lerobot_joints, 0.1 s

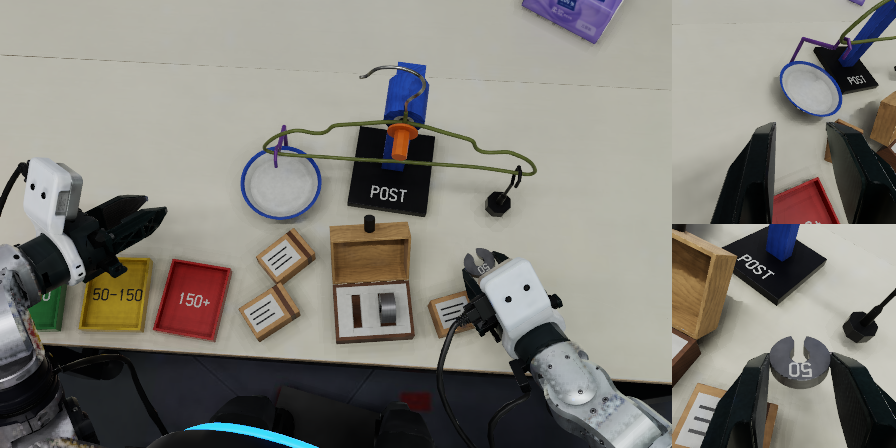R joints -42 -78 73 -22 59 -1 -14, 309 -114 70, 70 51 -49, 67 -71 22, 34. L joints -6 31 43 -37 -1 83 -72, 256 244 132, 79 -44 -43, -29 -89 36, 29. Camera 82 -9 712, 34 10 -94, 27 -96 0
{"right_j1.pos": -41.6, "right_j2.pos": -78.0, "right_j3.pos": 73.4, "right_j4.pos": -22.3, "right_j5.pos": 59.3, "right_j6.pos": -1.4, "right_j7.pos": -14.2, "right_grip.pos": 40, "left_j1.pos": -6.1, "left_j2.pos": 30.9, "left_j3.pos": 43.5, "left_j4.pos": -37.2, "left_j5.pos": -1.5, "left_j6.pos": 82.7, "left_j7.pos": -71.6, "left_grip.pos": 35}

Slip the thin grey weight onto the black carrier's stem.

{"right_j1.pos": -35.7, "right_j2.pos": -75.8, "right_j3.pos": 71.8, "right_j4.pos": -16.1, "right_j5.pos": 60.4, "right_j6.pos": -14.5, "right_j7.pos": -14.6, "right_grip.pos": 28, "left_j1.pos": -6.1, "left_j2.pos": 30.9, "left_j3.pos": 43.5, "left_j4.pos": -37.2, "left_j5.pos": -1.5, "left_j6.pos": 82.7, "left_j7.pos": -71.6, "left_grip.pos": 36}
